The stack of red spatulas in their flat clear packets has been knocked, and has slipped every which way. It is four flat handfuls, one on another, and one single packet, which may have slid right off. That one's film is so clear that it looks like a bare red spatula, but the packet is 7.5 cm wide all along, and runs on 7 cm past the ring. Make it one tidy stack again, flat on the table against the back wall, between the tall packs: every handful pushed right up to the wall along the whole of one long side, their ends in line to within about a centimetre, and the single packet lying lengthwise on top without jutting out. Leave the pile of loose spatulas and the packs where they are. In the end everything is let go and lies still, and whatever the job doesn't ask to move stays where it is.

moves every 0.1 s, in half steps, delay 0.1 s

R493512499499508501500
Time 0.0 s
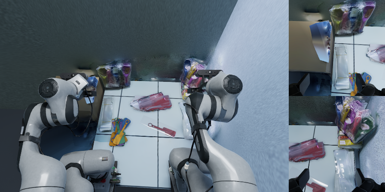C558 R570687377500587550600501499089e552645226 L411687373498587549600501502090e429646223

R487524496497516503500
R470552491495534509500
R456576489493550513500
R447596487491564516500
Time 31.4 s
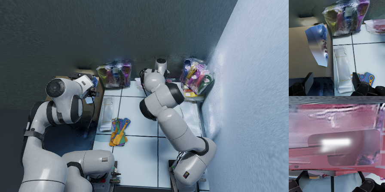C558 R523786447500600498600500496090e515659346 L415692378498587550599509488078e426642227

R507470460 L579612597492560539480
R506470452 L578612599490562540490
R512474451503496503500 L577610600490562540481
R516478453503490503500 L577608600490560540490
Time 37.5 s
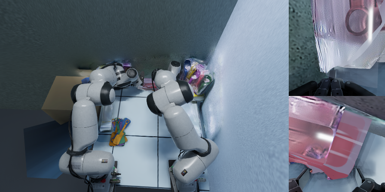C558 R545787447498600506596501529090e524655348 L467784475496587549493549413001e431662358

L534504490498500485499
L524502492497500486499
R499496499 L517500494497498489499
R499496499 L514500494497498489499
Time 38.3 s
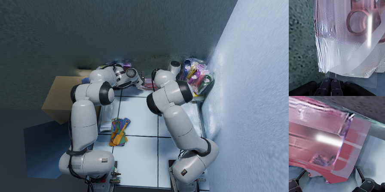C558 R545788448498600506596500529090e524656349 L471785474502588548496548412001e429663358

R500496497 L500500494
R500496497 L500500494
R500496497 L500500494
R500496497 L500500494
R500496497 L500500494
R500496497 L500500494
R500496497 L500500494
R500498497 L500500494
R500498497 L500500494
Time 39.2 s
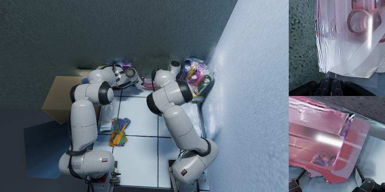C558 R545788448498600506596500529090e524656349 L471785474503588548496548412001e429664359

R501500496 L500500494
R501500496 L500500494
R501500496 L500500494
R501500496 L498500496
R501500496
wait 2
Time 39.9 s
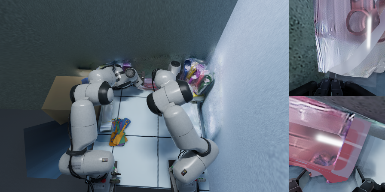C558 R545788448498600506596500529090e524655349 L471785474503588548496548412001e429663358

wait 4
R497502500
R494502500
R489502500
R483504501
R475504501
R466504501
R462506503
R462506503
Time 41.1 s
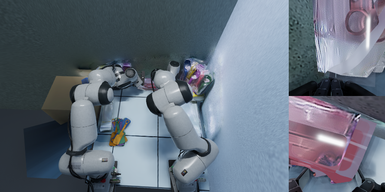C558 R543788448498600506595500530090e523655348 L471785473503588548496548412001e429663358

R463506504
R466506507
R468506508e476516497
R468506508e476516497
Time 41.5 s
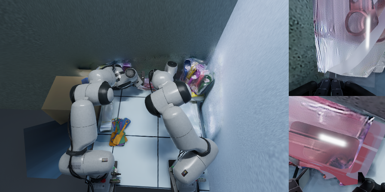C558 R539788447497600506595501531090e521655347 L471785473503588548496548412001e429663358

R469506510
R472508510
R474510511
R474510511
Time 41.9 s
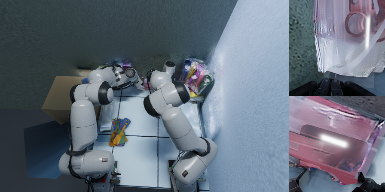C558 R535787447497600506595501531090e520655346 L471785473503588548496548412001e429663358

R475510512
R475512512
R479512516
R485514519
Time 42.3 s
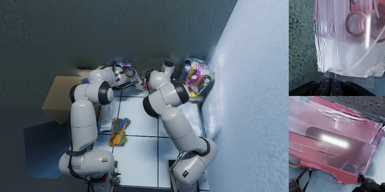C558 R533787447497600507595501531090e519655346 L470785473503588548496548412001e429663358

R491514524
R496514531 L504500501
R497514530 L504500501
R497516530 L504500501
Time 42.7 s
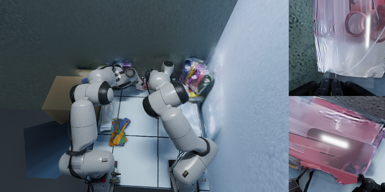C558 R532787448497600506595501531090e519656346 L470785473502588548496548412001e429663358

R497516527 L506500500
R497516524 L506500500
R497516524 L504500501
R497516521 L504500501
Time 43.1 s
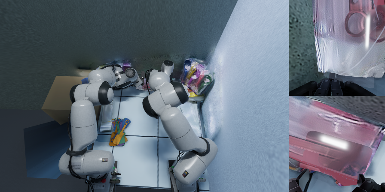C558 R532787449497600506595501531090e519656346 L470785473502588548496548412001e429663358

R497516521 L504500501
R497516521 L504500501
R497516519 L504500501
R495514517 L504500501
